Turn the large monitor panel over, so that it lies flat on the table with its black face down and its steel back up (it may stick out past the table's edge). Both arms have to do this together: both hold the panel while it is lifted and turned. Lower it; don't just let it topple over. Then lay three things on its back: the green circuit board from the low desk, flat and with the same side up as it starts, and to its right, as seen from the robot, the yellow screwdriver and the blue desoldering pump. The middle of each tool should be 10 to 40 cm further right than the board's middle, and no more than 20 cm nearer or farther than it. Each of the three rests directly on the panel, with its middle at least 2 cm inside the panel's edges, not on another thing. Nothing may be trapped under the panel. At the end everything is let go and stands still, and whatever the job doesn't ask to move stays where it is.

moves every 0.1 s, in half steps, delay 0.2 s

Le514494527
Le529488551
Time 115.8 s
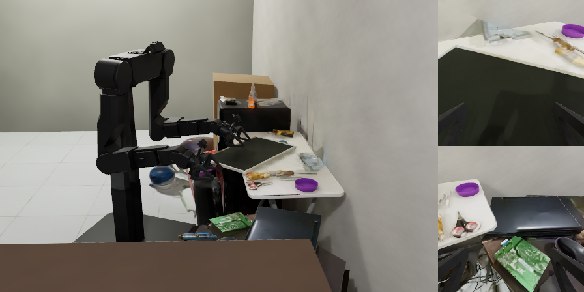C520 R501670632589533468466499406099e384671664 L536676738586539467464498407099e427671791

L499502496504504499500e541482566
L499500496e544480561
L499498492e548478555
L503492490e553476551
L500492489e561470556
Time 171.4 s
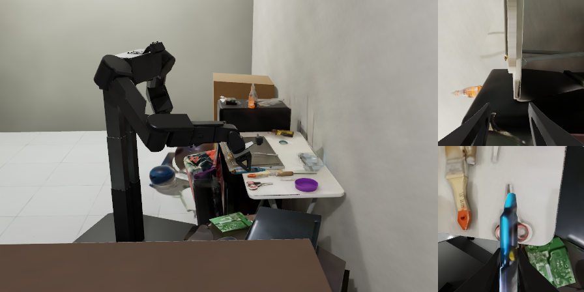C520 R532675652540591508519501402019e447613611 L488690801600500499500600500043e421635846

R531480538500496496490
R530486534
R534488547497500497490e533508539
R529482545e526506531
R521486546
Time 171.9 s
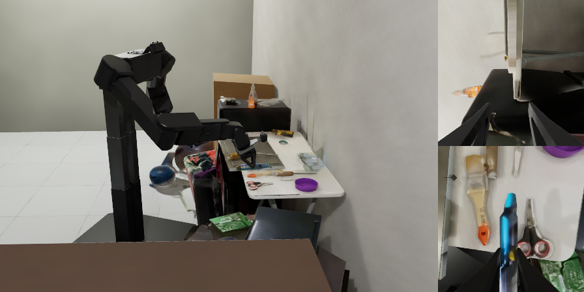C520 R538676664540591508521500402019e455615618 L488690801600500499500600500043e421635846

R519492540501502497490
R519496553
R515494546
R510500545500496500490
R511506541
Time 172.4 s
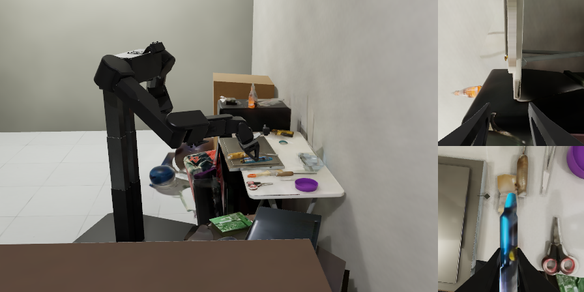C520 R542674679542590511524500403019e462617628 L488690801600500499500600500043e421635846

R513506559498498501490
R509500548
R509502541
R513506540497502499490
R513510553
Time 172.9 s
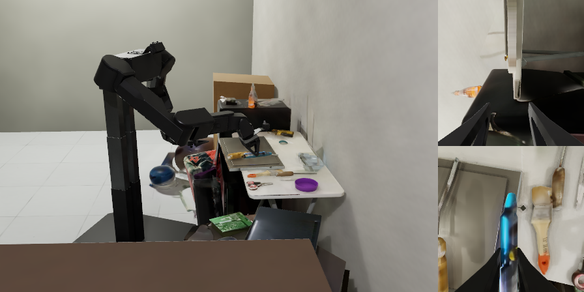C520 R544674694541590512528500404019e468618638 L488690801600500499500600500043e421635846

R507504548
R505514526500498500490
R509526501
R508534497
R504526511
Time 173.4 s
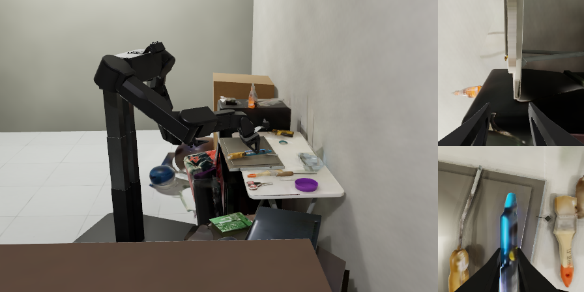C520 R545677704541590512529500404019e471619646 L488690801600500499500600500043e421635846

R504516511
R506512500
R505514492
R505516490
R504516494
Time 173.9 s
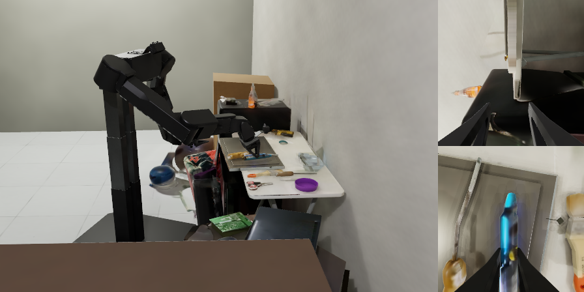C520 R545682707540591512529500404019e471622650 L488690801600500499500600500043e421635846

R505514496
R504508494
R504502492
R504500492
R504500492
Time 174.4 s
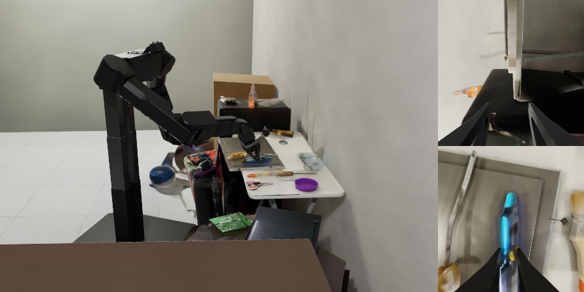C520 R545685707540591512528500404019e471623651 L488690801600500499500600500043e421635846

R504500492
R504500492
R502500493500500500518
R502500495500500500518
R502502493500502500516
R502500493
R500500496
R500500496
